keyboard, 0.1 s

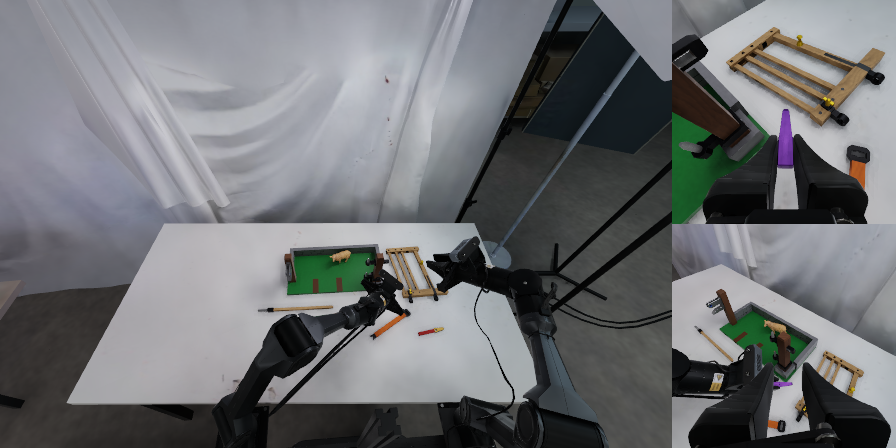R 264 642 434, -59 50 64, 73 -1 68, 24. L 175 884 477, 42 65 63, 75 14 -65, 13. Camera 967, 0 75 66, 100 1 0

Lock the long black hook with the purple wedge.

L> d1 r8 s3 i1 q4 l1 x13
